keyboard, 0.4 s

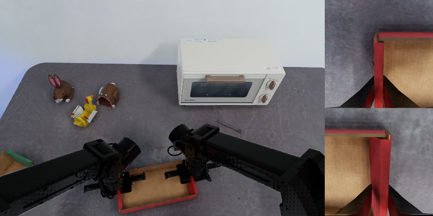R 95 713 263, -2 100 -3, 98 2 21, 17. L -130 712 227, 0 100 1, 98 0 20, 8. Camera 739, 1 79 62, 100 -1 0

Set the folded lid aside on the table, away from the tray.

R> x17 L> x8
